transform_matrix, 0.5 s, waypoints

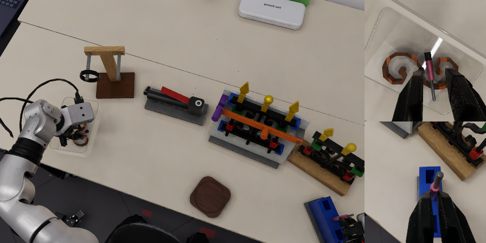R 256 -358 120, 59 42 -69, 57 -82 0, 7. L 274 330 35, 17 -21 -96, -77 -64 0, 23. Camera 75 -34 922, 34 12 -93, 32 -95 0
right matrix: 0.566 0.575 0.591 0.256 0.394 -0.818 0.419 -0.358 0.724 -0.004 -0.689 0.120; gripper: 0.007
left matrix: 0.614 -0.771 0.173 0.274 -0.742 -0.637 -0.206 0.330 0.269 -0.002 -0.963 0.035; gripper: 0.023

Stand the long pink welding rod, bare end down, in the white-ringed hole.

right matrix: 0.564 0.577 0.590 0.256 0.394 -0.817 0.422 -0.352 0.726 -0.006 -0.688 0.173; gripper: 0.000
left matrix: 0.397 -0.877 0.270 0.285 -0.841 -0.466 -0.274 0.307 0.366 -0.119 -0.923 0.105
